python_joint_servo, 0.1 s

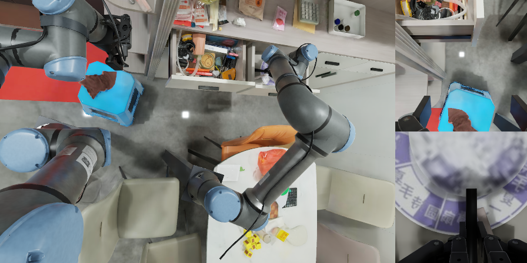R joints -97 -153 -70 -47 90 63, 739 -529 -163, -1 0 -100, -94 -34 1, 15. L joints -71 -79 -139 -51 65 88, 389 185 110, 14 -39 -91, -94 -34 0, 88. Camera 158 65 848, 8 -29 -95, 33 -89 30
right.servo_j([-1.690, -2.666, -1.229, -0.821, 1.565, 1.093])
right.gripper.move(0.015)
left.servo_j([-1.236, -1.376, -2.433, -0.894, 1.135, 1.540])
left.gripper.move(0.088)

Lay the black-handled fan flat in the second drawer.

right.servo_j([-1.689, -2.677, -1.227, -0.812, 1.566, 1.094])
right.gripper.move(0.000)
